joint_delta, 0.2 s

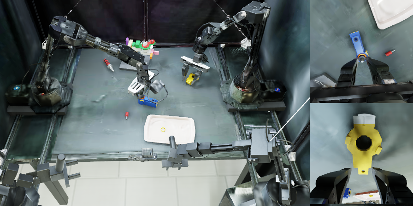R joints -46 5 47 39 49 52, 108 -215 35, -38 28 -88, -58 -81 -1, 41. L joints -1 26 4 0 60 34, -7 25 52, -2 -1 -100, -81 59 1, 23. Camera -883 -16 1017, 65 -2 -76, -2 -100 0

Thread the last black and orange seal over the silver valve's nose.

R502503501500500499501 L500500500500500500477
